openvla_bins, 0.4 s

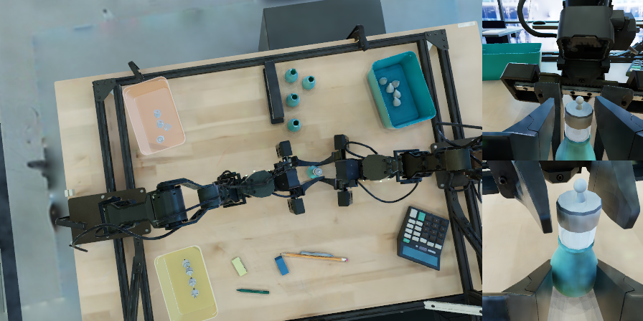R 205 31 983, -88 7 46, -5 -100 6, 28. L 197 29 929, 97 -20 12, 21 98 -4, 30. Camera 1009, 0 -6 -100

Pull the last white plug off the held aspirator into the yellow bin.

128 128 128 128 128 128 50 128 128 125 128 129 128 21
